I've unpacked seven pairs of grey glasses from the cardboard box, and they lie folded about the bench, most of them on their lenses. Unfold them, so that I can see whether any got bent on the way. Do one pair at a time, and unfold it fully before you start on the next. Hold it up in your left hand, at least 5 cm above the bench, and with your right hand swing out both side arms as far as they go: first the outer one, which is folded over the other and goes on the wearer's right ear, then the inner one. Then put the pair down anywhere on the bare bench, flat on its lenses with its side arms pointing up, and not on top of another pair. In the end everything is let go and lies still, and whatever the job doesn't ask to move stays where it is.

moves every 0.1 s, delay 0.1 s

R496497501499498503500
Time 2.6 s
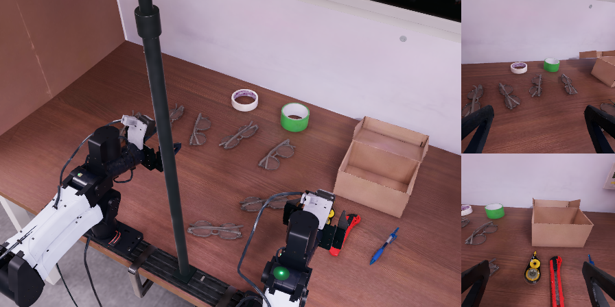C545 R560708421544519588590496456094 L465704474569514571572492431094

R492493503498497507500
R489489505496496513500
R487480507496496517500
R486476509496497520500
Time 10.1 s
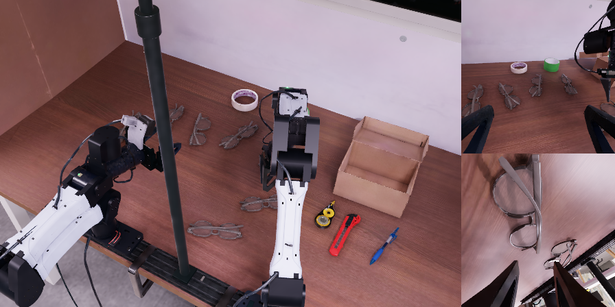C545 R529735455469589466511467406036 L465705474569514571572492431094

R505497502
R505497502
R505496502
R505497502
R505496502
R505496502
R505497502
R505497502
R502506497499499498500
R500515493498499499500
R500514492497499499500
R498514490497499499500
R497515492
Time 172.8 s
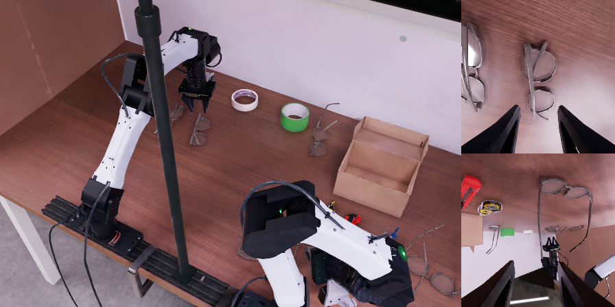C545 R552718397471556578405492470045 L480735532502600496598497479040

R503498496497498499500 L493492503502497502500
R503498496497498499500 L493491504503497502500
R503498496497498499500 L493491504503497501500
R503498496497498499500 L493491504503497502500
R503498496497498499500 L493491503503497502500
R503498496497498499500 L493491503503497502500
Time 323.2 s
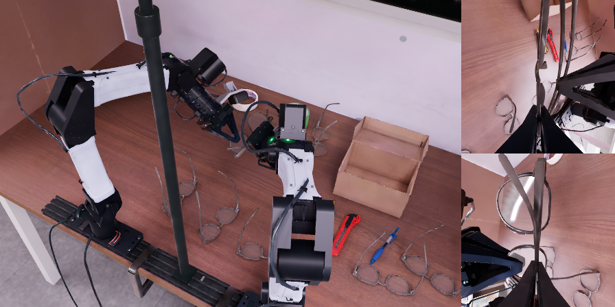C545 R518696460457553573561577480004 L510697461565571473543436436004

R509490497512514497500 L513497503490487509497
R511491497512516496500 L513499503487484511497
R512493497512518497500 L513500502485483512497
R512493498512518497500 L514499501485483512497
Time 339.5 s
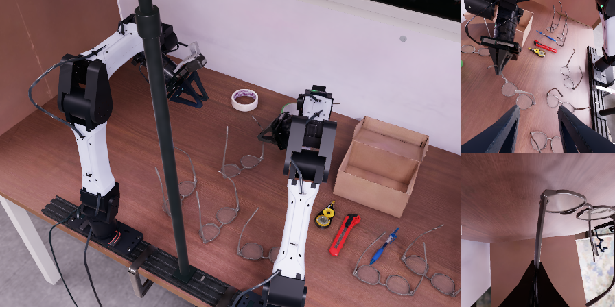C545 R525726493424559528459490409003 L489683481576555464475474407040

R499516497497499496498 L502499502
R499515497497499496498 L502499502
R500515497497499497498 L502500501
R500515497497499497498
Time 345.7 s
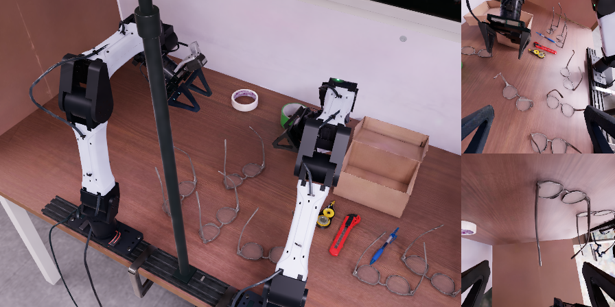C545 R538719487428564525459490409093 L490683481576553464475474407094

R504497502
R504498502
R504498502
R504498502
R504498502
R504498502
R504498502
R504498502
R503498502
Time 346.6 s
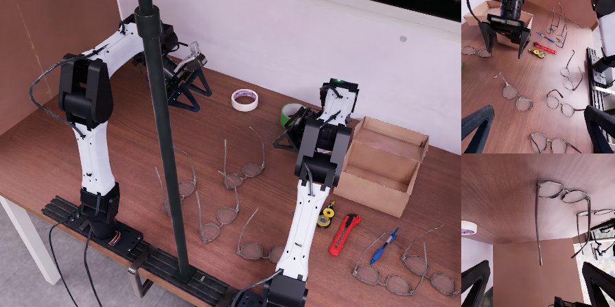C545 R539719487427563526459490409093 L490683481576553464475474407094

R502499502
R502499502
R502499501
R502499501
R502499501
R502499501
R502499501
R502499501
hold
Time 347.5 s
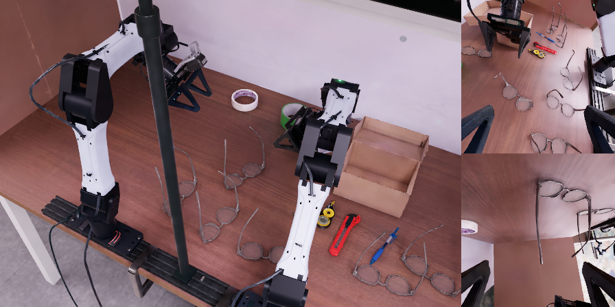C545 R539719487427563527459490409093 L490683481576553464475474407094

hold
hold
hold
hold
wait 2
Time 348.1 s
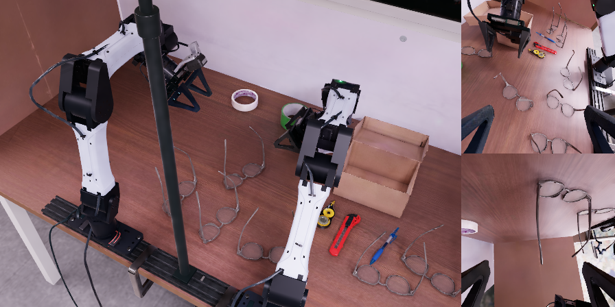C545 R539719487427562527459490409093 L490683481576553464475474407094

R500498501
hold
hold
hold
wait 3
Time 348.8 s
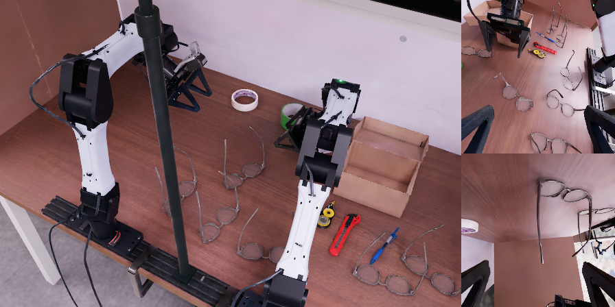C545 R539719488427562527459490409093 L490683481576553464475474407094

done
